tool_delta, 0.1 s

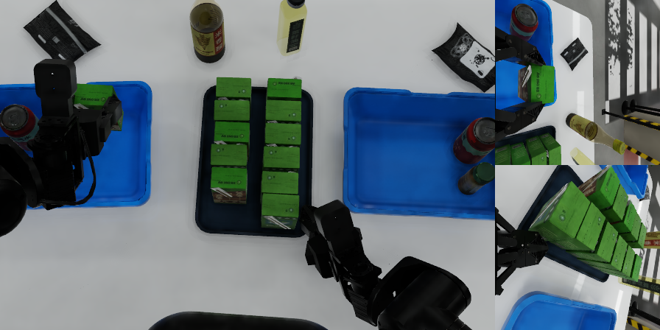R 108 1147 249, -31 69 65, 90 0 43, 0. L -251 976 402, 3 72 69, 100 0 -5, 55. Camera 1176, 0 96 28, 100 0 0

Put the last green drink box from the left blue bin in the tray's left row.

R489499500500497500500 L497542460499502500491
